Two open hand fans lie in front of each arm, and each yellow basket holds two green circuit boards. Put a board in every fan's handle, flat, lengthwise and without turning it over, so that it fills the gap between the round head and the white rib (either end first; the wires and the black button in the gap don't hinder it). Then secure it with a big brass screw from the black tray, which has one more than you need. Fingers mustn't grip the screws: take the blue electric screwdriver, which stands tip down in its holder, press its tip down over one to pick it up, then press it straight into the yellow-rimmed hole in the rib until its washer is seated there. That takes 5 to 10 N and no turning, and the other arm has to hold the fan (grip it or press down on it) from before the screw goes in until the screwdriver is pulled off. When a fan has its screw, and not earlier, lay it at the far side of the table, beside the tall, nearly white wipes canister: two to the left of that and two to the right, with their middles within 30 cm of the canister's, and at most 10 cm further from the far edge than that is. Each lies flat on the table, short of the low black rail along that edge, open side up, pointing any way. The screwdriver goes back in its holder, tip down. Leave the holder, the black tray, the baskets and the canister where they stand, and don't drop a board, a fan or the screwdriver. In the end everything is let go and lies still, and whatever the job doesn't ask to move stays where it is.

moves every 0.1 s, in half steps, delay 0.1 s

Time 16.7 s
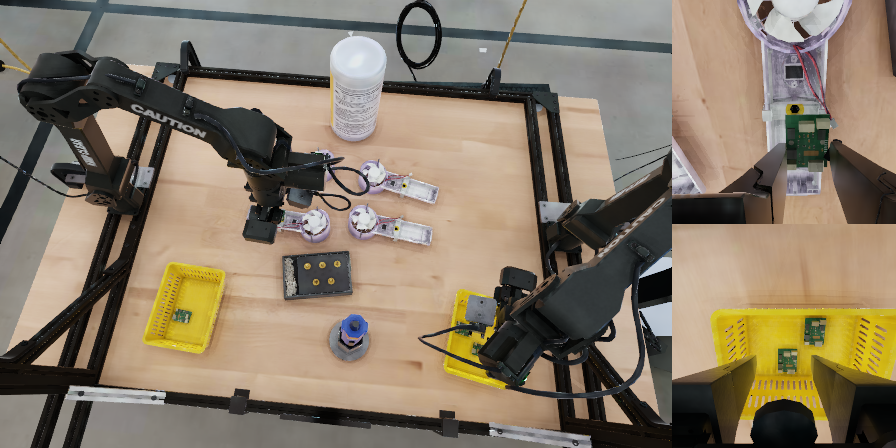C568 R571682268502600502472502404045 L472682323499600500483500401022

R476546506 L528528500
R482536503 L516522501
R488528501 L514514501
R494526500 L510510499
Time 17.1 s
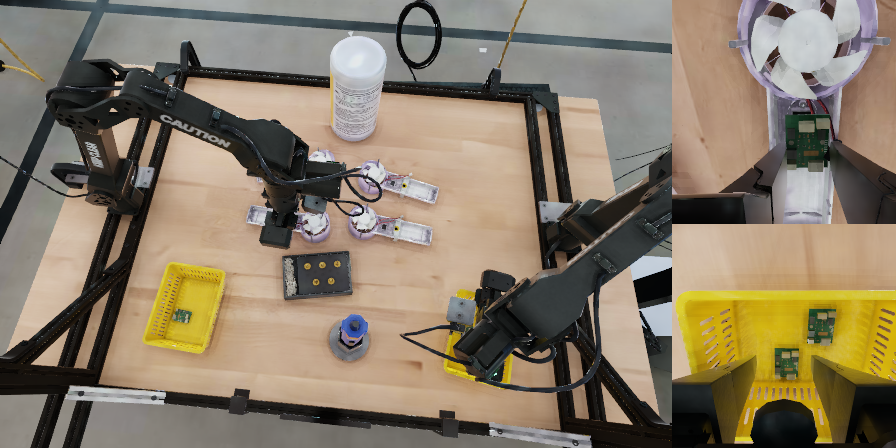C568 R566690269502600502472502404045 L477687323499600501484501401022

R498526500 L508508499
R500516502 L506504500
R500504500
L502500500500500500514
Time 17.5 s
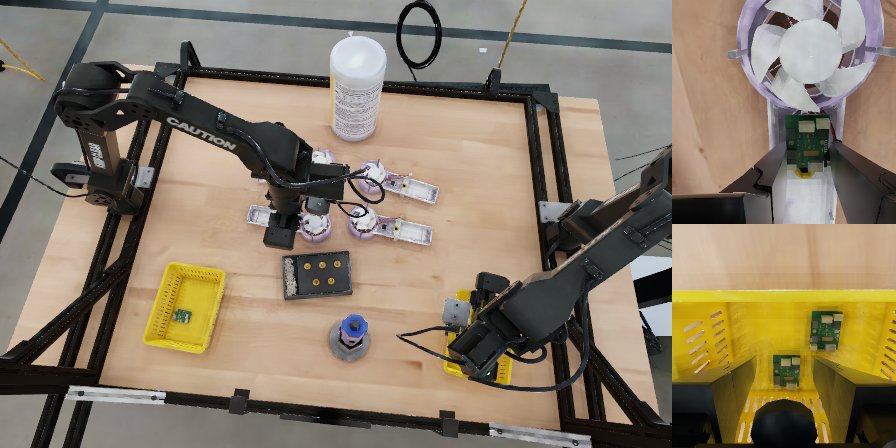C568 R566694269502600502472502404045 L478688323499600501484501401022

L502502502500500500507
hold
hold
hold
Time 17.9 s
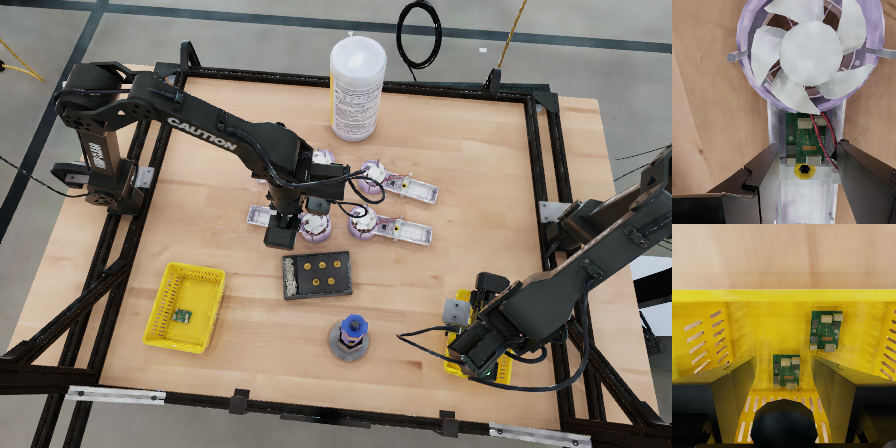C568 R566694269502600502472502404045 L478688323499600501484501401029

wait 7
R500502500
R500506500
R500508500
R500506502
R500506502
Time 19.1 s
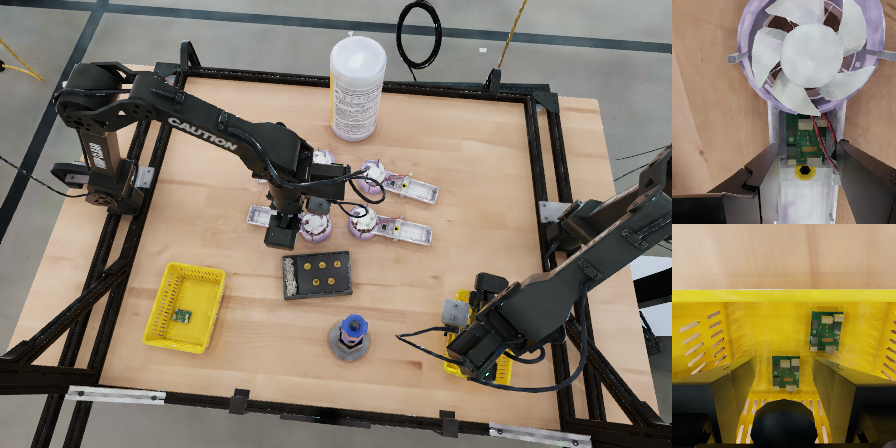C568 R566695269502600502472502404045 L478688323499600501484501401029

R500506500
R500506500
R500500500
R500500500
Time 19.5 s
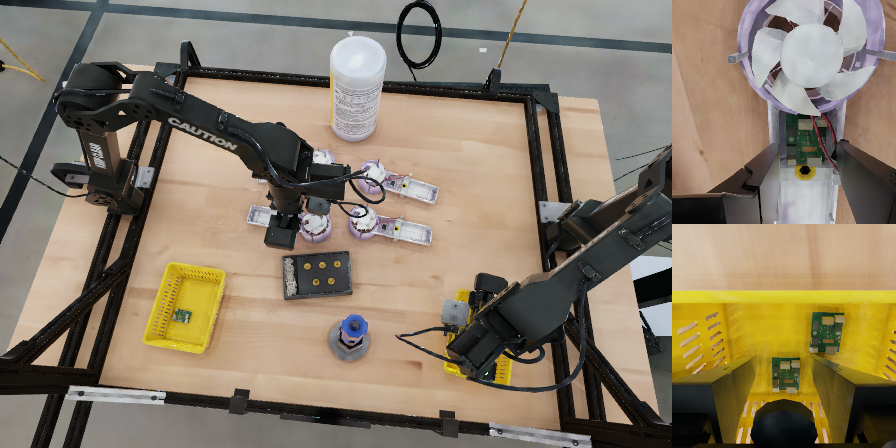C568 R566696269502600501472502404044 L478688323499600501484501401029

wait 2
R500494500
R500488500
R498490500500500500468
R498494498498500502468
R498498500500500502479
R500500502500500500491
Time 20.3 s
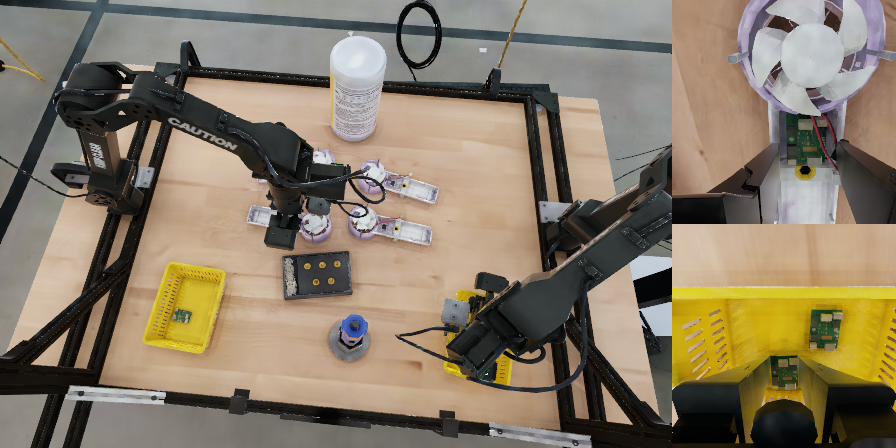C568 R566694269502600501472502404022 L478688323499600501484501401029

R502500500500500500491
R500500498500500500491
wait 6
R500470502 L502466502499498490504
R500440500 L506432506499498482500
R498412504 L521408517497494454519
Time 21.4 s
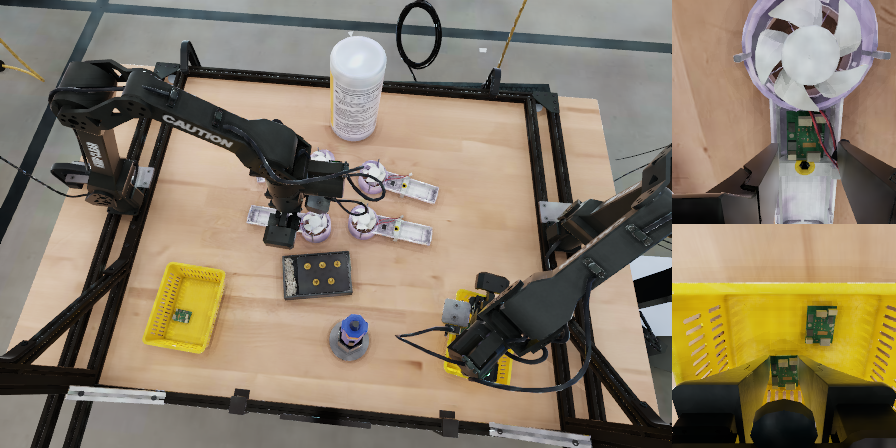C568 R565691268501600501472502404022 L479684323503600501484501401030

R499402508 L532404524493490434517
R477418538 L538408525492488422526
R459440567500498502490 L538412523493490424518
R441472594500496502490 L531426520493492434521
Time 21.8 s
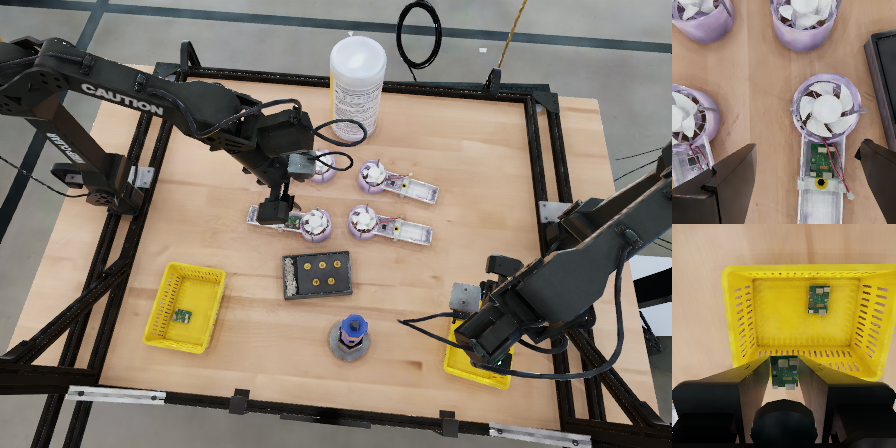C568 R563674273502600501472502404022 L485666328545589499491503400058

R432490609500494500490 L525436518494494444512
R426500618 L517456513495494460512
R424498616500494502490 L513466509496496472506
R429498607 L506484504499498488500
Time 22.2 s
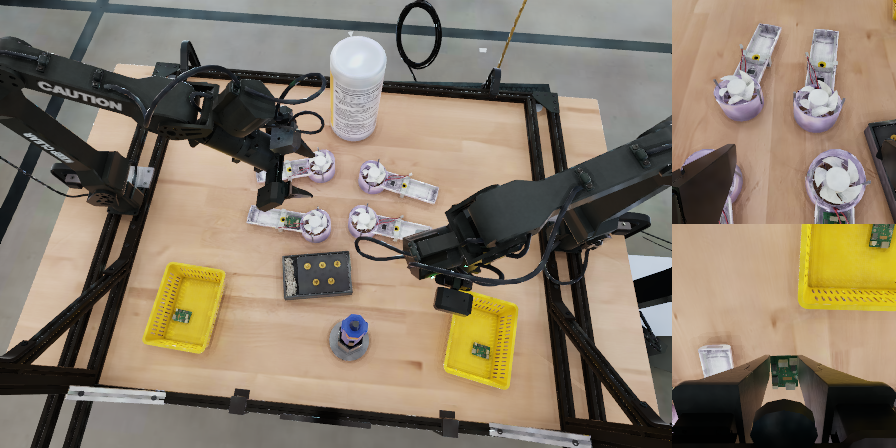C568 R549672295502600500475501403022 L490655331573568498497501400077

R437498599502496500490 L502494502
R449500578
R460504563
R469518548500496502490
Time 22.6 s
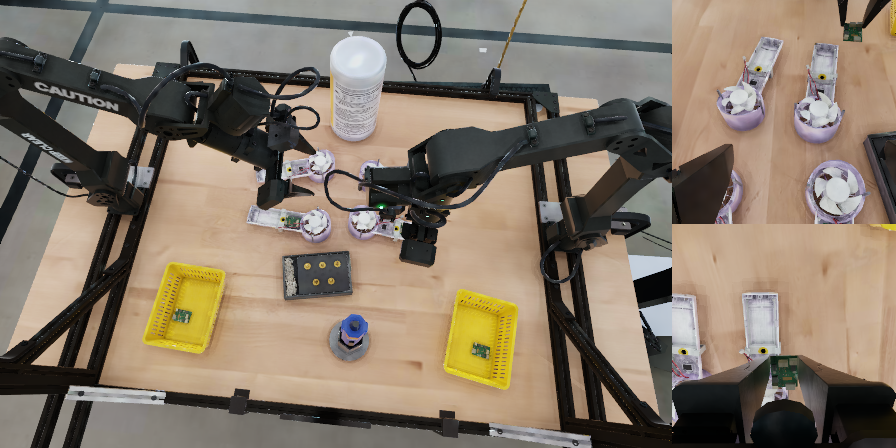C568 R537672313502600500477500403022 L491654331576565498497501400079

R473528540
R484538523
R493542509
R500526500
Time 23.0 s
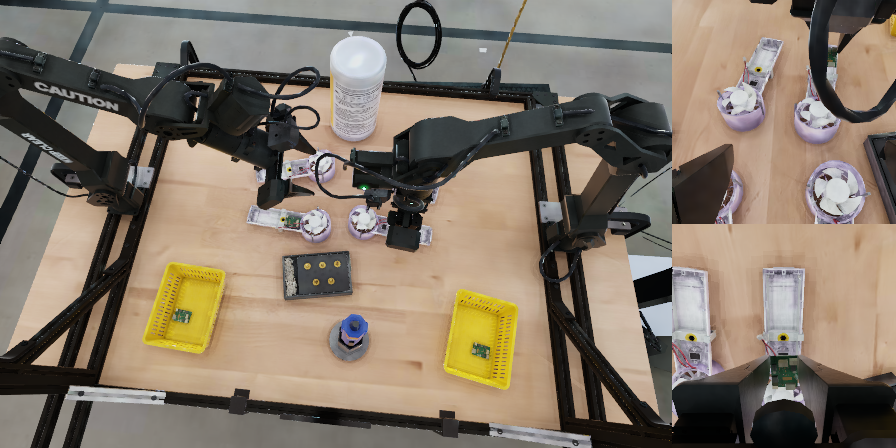C568 R533678319501600500479500402022 L491654331576565498497501400079

R500508500
hold
hold
hold
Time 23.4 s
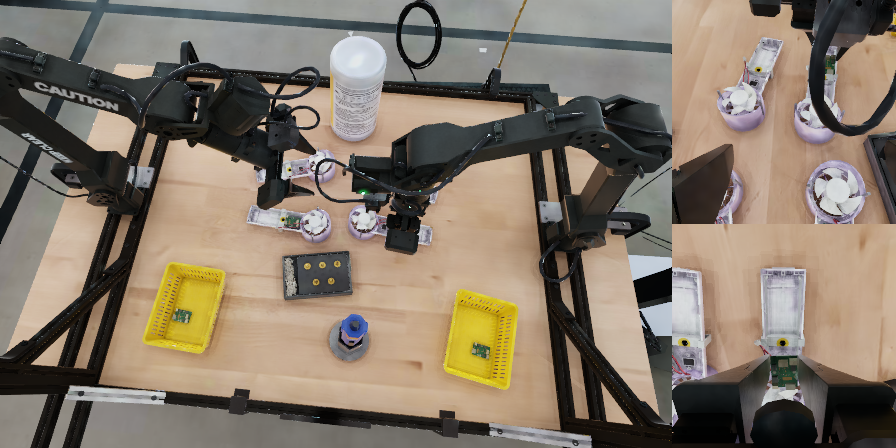C568 R533680319501600500479500402022 L491654331576565498497501400079

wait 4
L497502486
L492502471
L492500469
L494500476
L497500488
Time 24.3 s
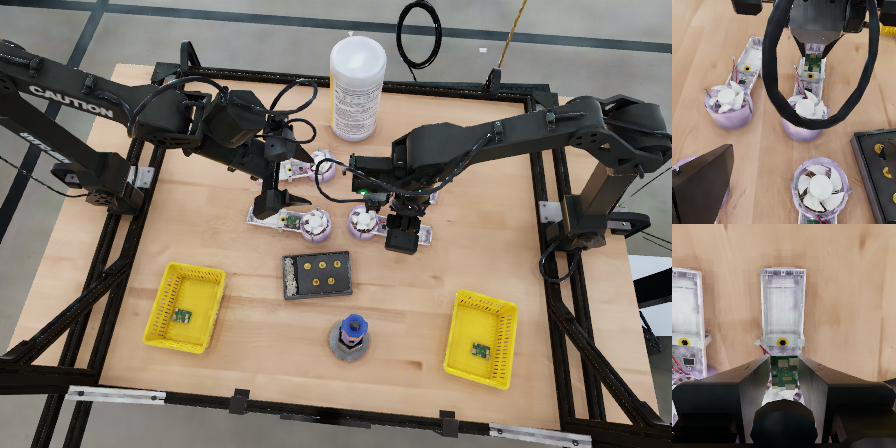C568 R533680319501600500479500402022 L490654326576565498497501400079

L498500494
hold
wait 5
R496520502502502498490
R490536505
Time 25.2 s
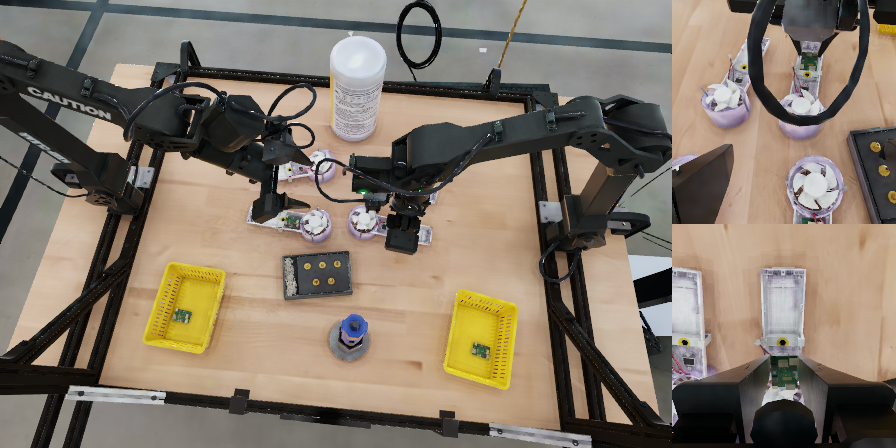C568 R533681319501600500479500402022 L489654325576566499497501400079

R492538505
R494530504
R492516503
R490508503
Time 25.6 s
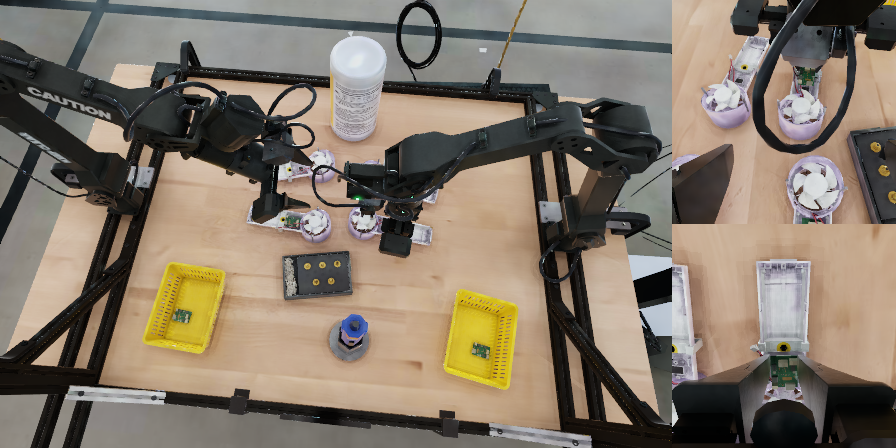C568 R531687320502600500477501403022 L489654326576565499497501400079

R490506503
R492508503
R494506502
hold
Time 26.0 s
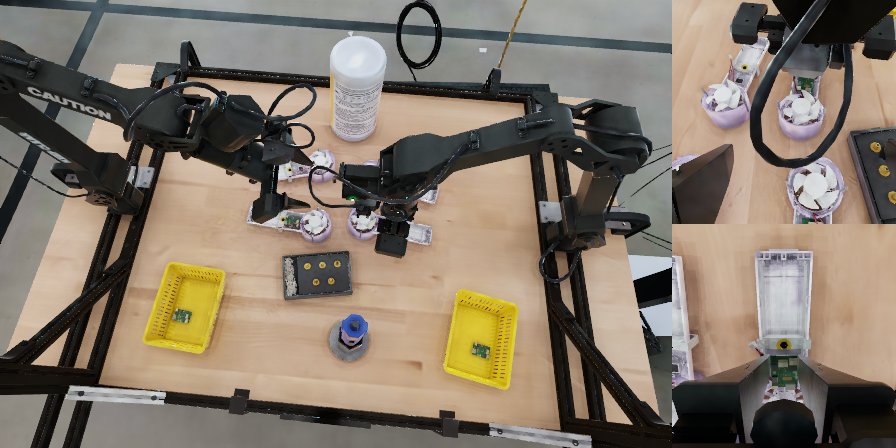C568 R530688320502600500477501403022 L489654326576565499497501400079

R500500498500500500514
R500498500500500500507
hold
hold
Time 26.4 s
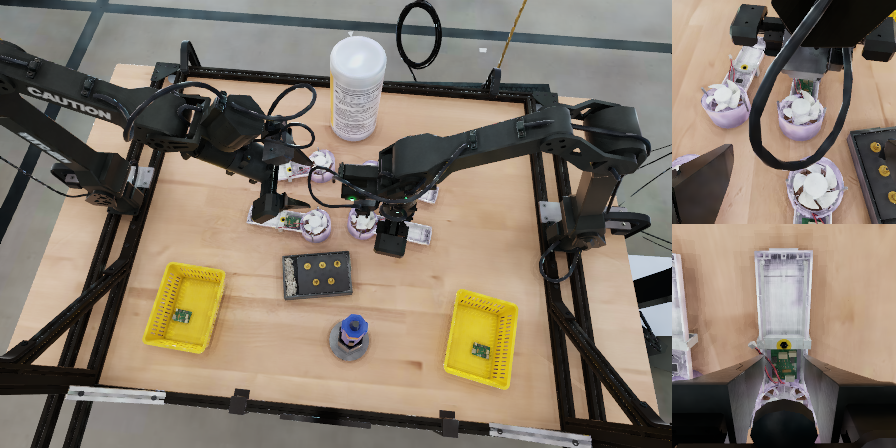C568 R529688320502600500477501403030 L489654326576565499497501400079

hold
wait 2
R507474487
R518448477
R548450438
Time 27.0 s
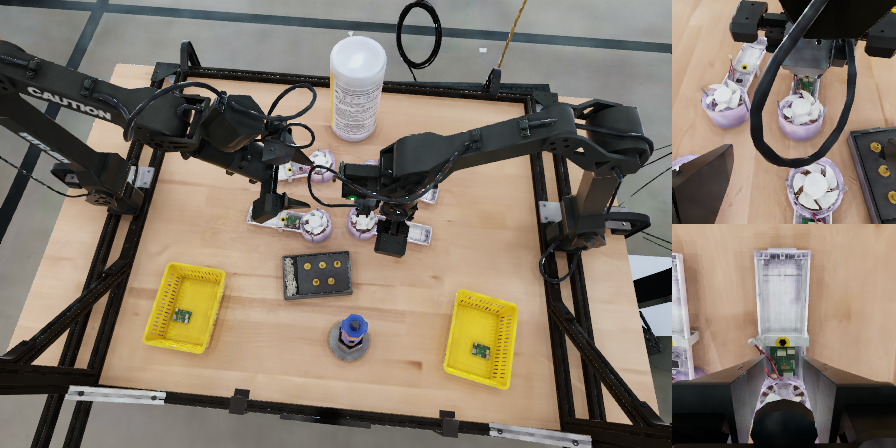C568 R530685319502600500478501402029 L489654326576565499497501400079

R574470409498504500500
R586482390498504500505
R588484389498506500505
R589486391500506500507
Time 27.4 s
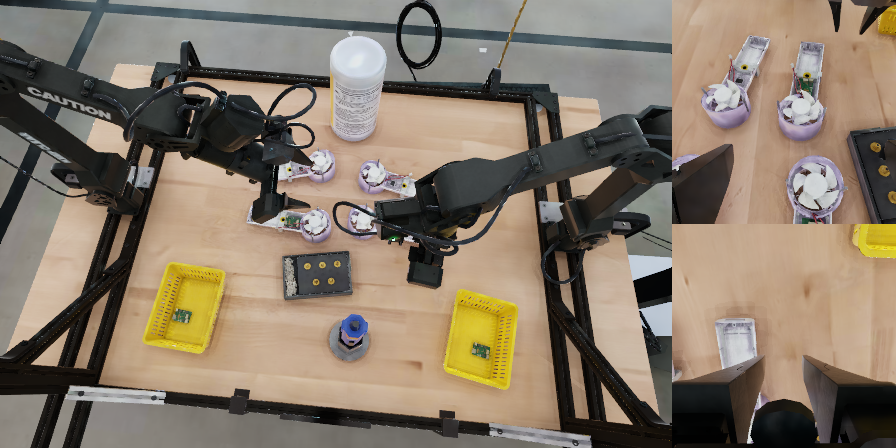C568 R544678301502600501476501403031 L489654326576565499497501400079

R590488389
R588486389500506498505
R589486391498506498500
R585488396
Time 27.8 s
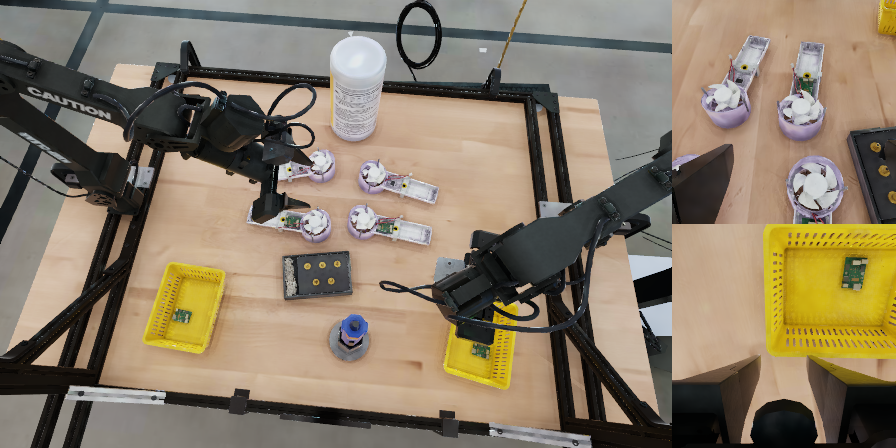C568 R561675279502600502473502404038 L489654326576565499497501400079

R579488402500504498500
R566498419500504498505
R555506432500504500505
R533524460
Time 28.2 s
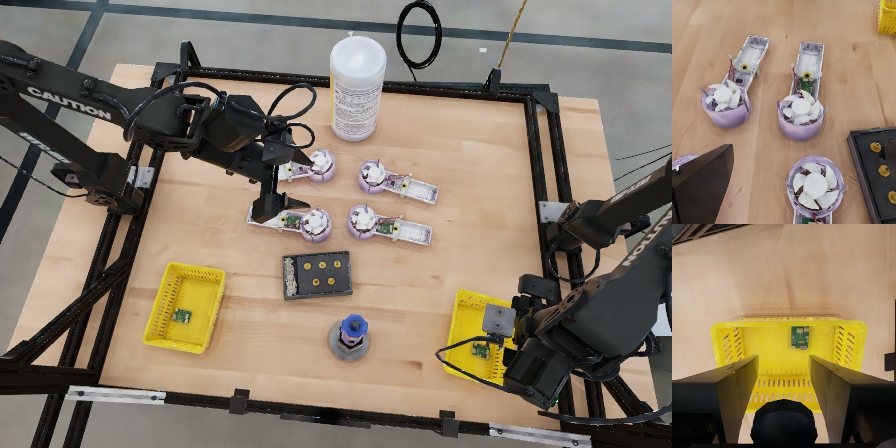C568 R576674261502600502470503405042 L489654326576565499497501400079

R515536479
R504528496
R502510498
hold
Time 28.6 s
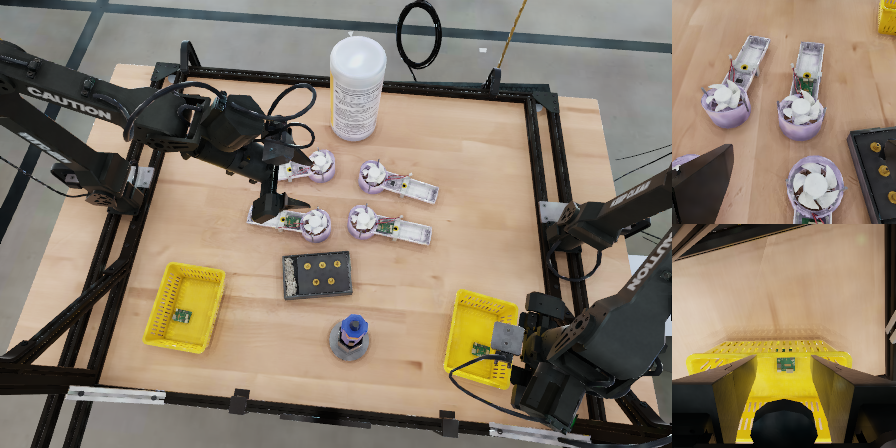C568 R579679256502600502470502405043 L489654326576565499497501400079

hold
hold
hold
R477508510
R455514515500502500500
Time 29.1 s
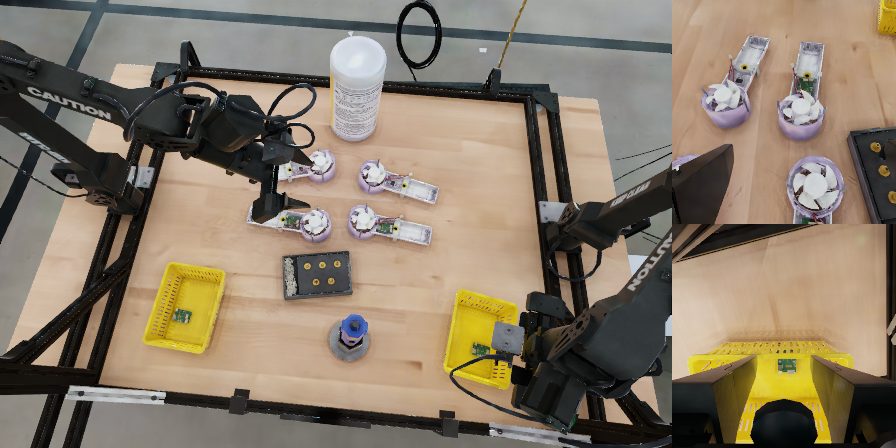C568 R579679257502600502469503405043 L489654326576565499497501400079

R459522513
R474526506
R488526503
R496526500
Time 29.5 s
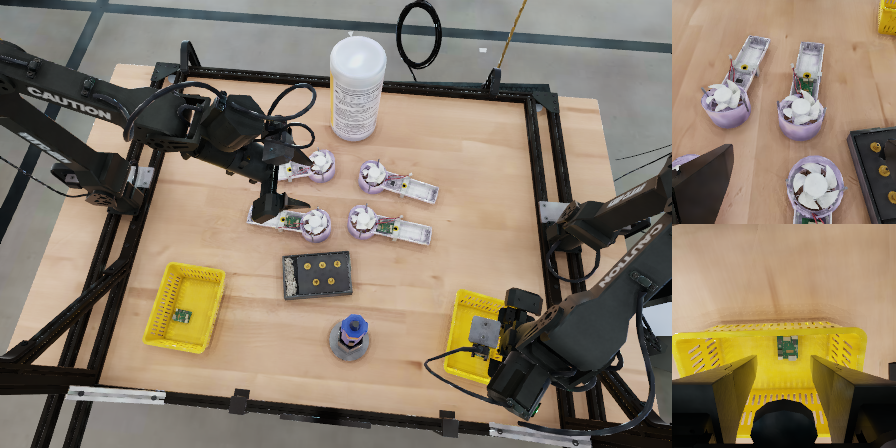C568 R572683259502600502468503405043 L489654326576565499497501400079

R498528500
R500528500
R500528500
R500528498
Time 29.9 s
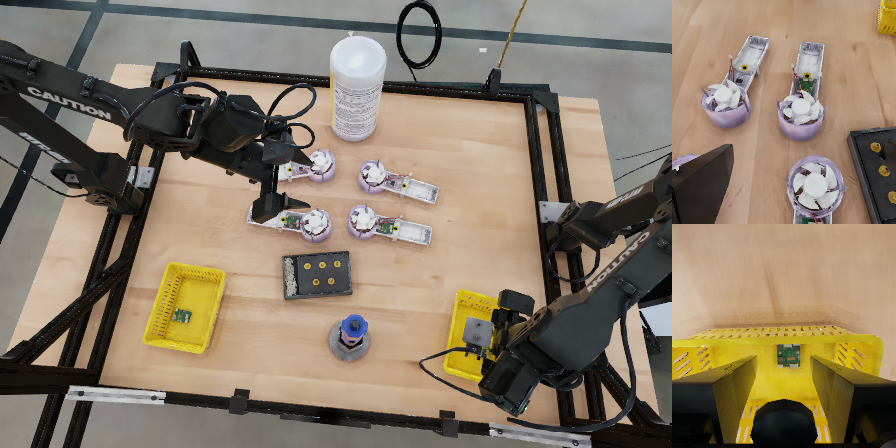C568 R572689260502600502469503405043 L489654326576565499497501400079

R502528498
R500526498
R500516500
R500506500
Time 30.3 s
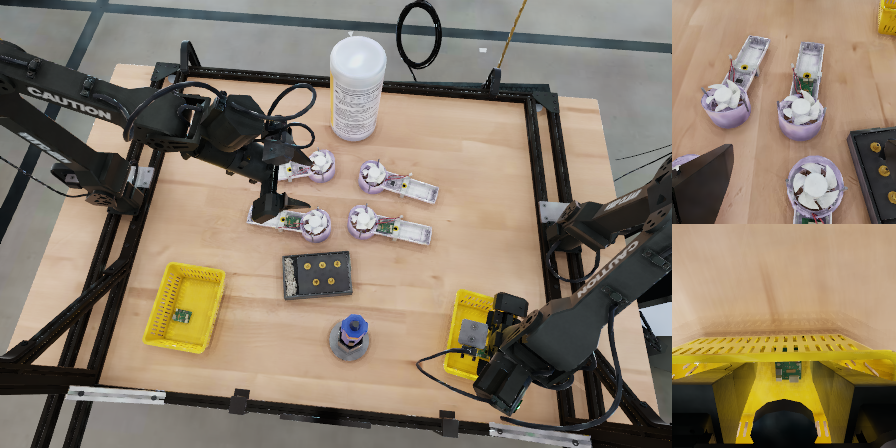C568 R572694260502600502469503405043 L489654326576565499497501400079

R500500498498500500468
R502500498498500500468
R500500500500500500479
R498498500500500500491
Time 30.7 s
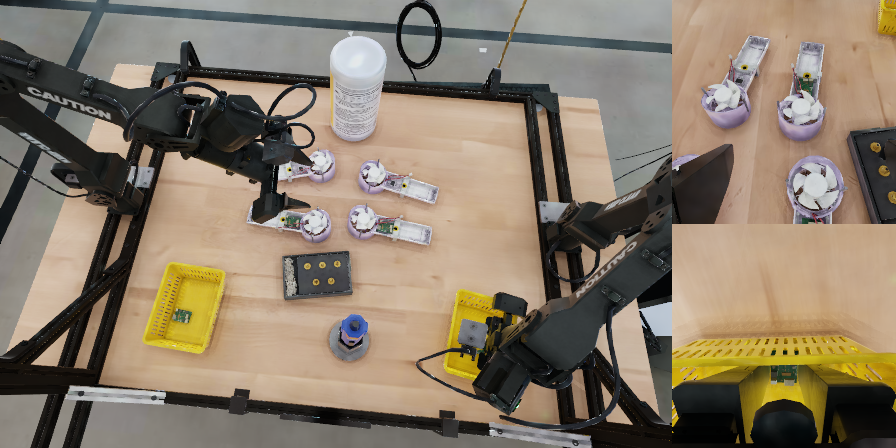C568 R572694260502600502469502405022 L489654326576565499497501400079

R500498498500500500491
R502500498500500500491
hold
hold
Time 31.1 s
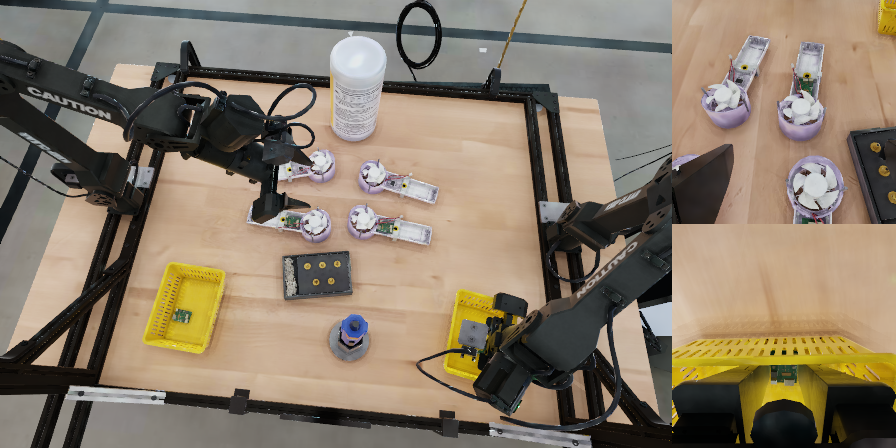C568 R572694259502600502469502405022 L489654326576565499497501400079

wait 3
R500468502
R500436502
R493416519
R487414537
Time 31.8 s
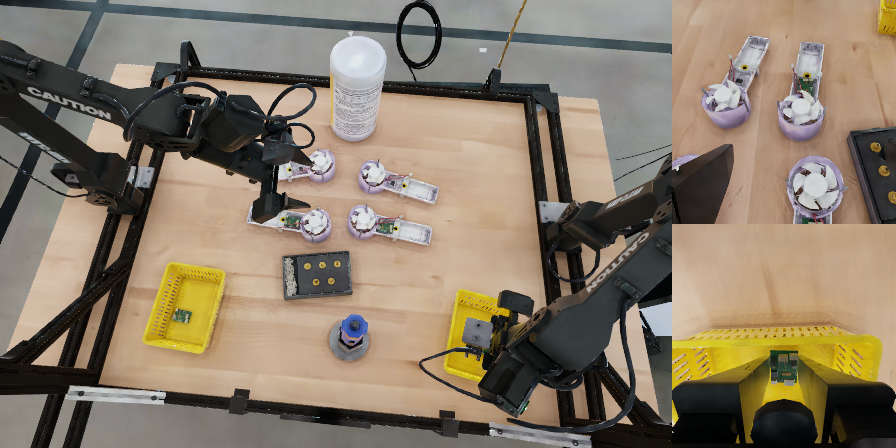C568 R572686260502600502468503405022 L489654326576565499497501400079

R471442574
R461474605
R453496624
R451498628
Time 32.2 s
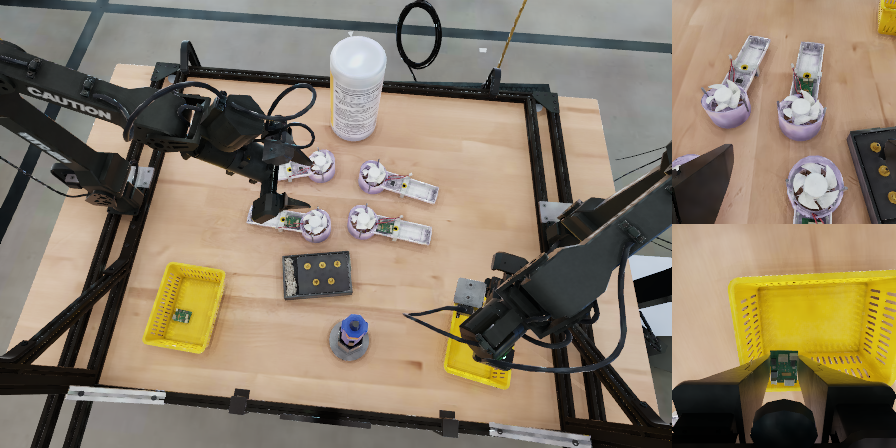C568 R565676276503600501468502405022 L489654326576565499497501400079

R451498630502500502490
R451498632
R451500632
R449500632
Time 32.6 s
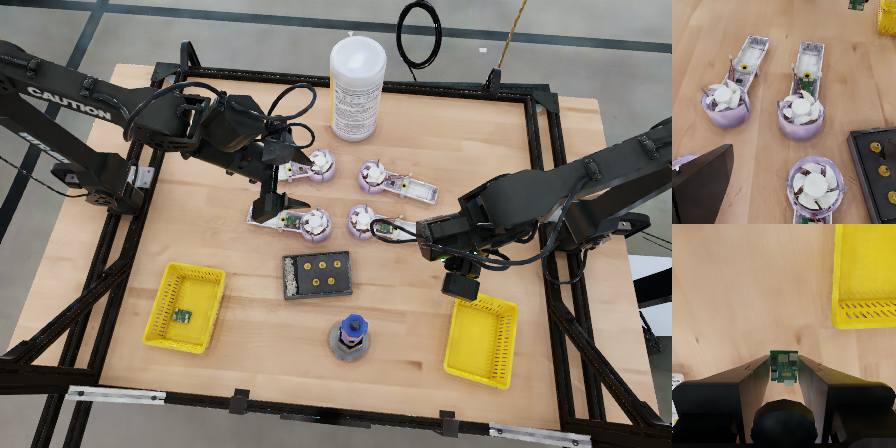C568 R556676302503600500468501405022 L489654326576565499497501400079

R449498630
R451500628
R458498613
R463498597502500502490
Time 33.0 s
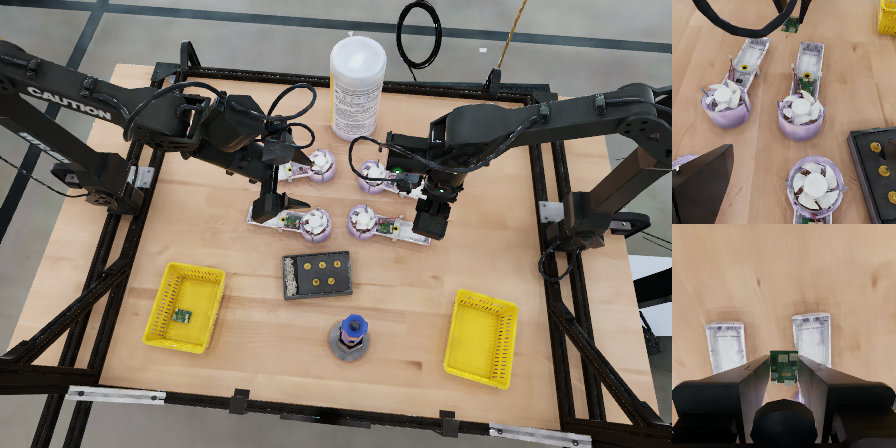C568 R546677327502600499468500405022 L489654326576565499497501400079

R471500574
R476504562
R481514543
R486522531
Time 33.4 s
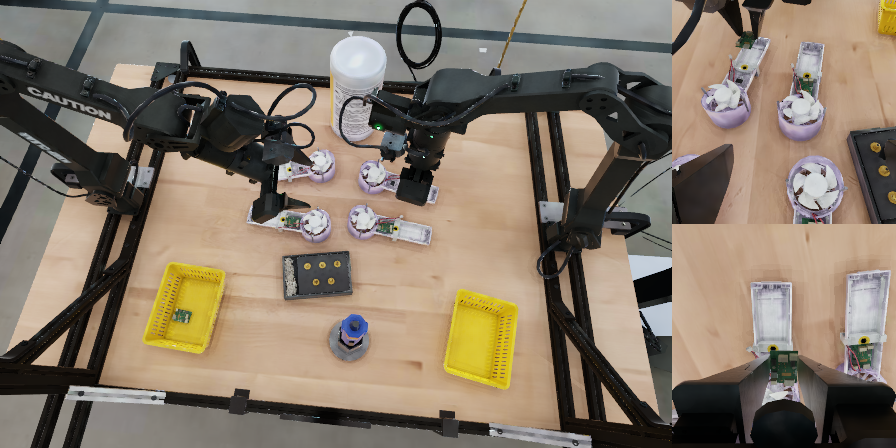C568 R540678342502600499468500405022 L489654326576565499497501400079

R493516515
R498506504
hold
hold
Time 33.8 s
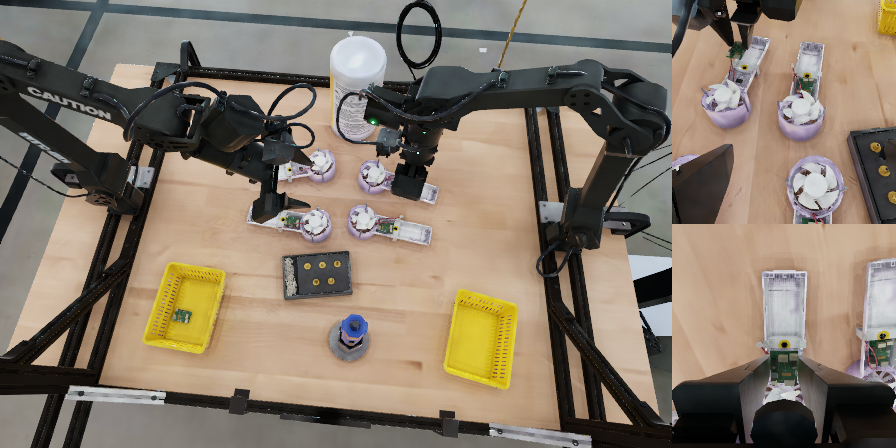C568 R539680344502600499468500405022 L489654326576565499497501400079

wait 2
R488516503 L479510483501502508500
R478534504 L458520467501504516500
R480536505 L427536439502506528492
R486528505 L406546422503506538492
R490516505 L396550413505508542488
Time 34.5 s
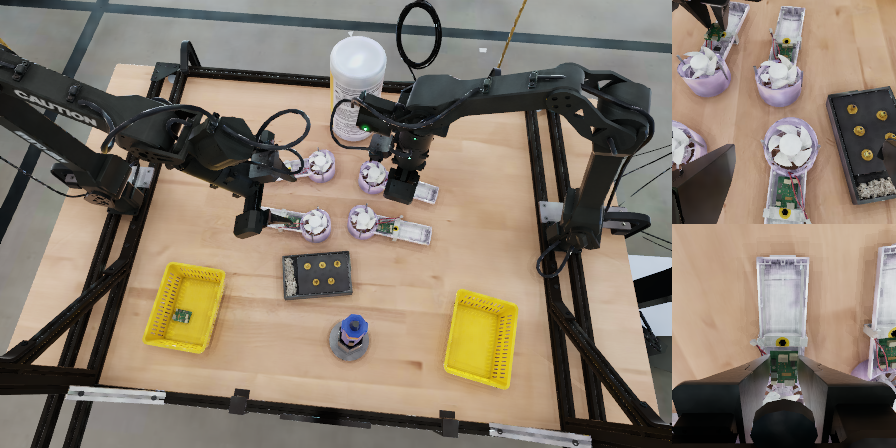C568 R536686345502600499468500405022 L479658317566575497494502400074

R488508503 L394550413505508542493
R488504505 L394550413505508542490
R492506503 L392550413503508544493
R496504502 L391550411503508544489
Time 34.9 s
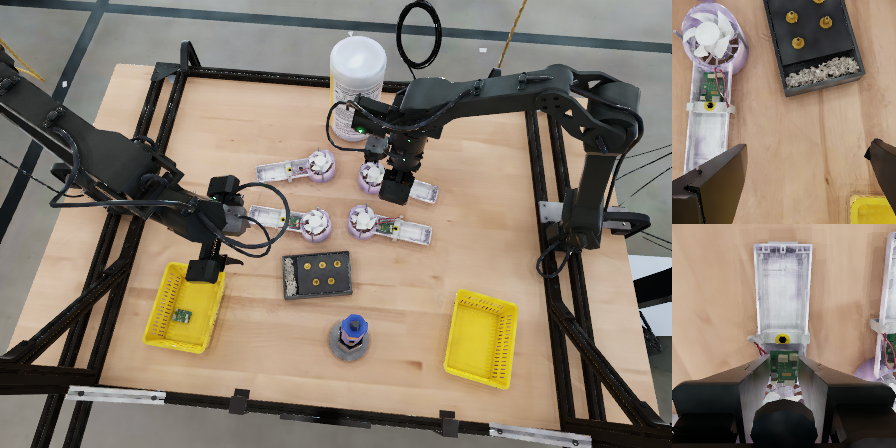C568 R534688346502600499468500405022 L458668300542591498487503401062

L393550411505508544493
R500500500502500502514 L400546417505508540490
R500500500502500500507 L406542422503508538494
R495474490500498506505 L423542437502506530493
